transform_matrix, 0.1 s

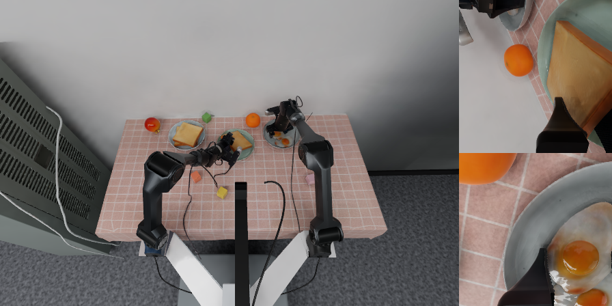R 506 -208 16, 12 5 -99, 32 -95 0, 67. L 435 24 53, 71 -42 -56, -37 44 -81, 30. Camera -194 10 976, 52 2 -85, 0 -100 -2
right matrix: 0.940 0.320 0.122 0.506 0.317 -0.947 0.045 -0.208 0.130 -0.004 -0.992 0.016; gripper: 0.067
left matrix: -0.591 -0.374 0.715 0.435 -0.791 0.444 -0.422 0.024 -0.160 -0.815 -0.558 0.053; gripper: 0.030

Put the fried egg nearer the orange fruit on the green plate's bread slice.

right matrix: 0.941 0.319 0.113 0.505 0.316 -0.948 0.043 -0.210 0.121 -0.005 -0.993 0.019; gripper: 0.062
left matrix: -0.632 -0.439 0.639 0.427 -0.752 0.547 -0.368 0.027 -0.188 -0.713 -0.675 0.038; gripper: 0.044
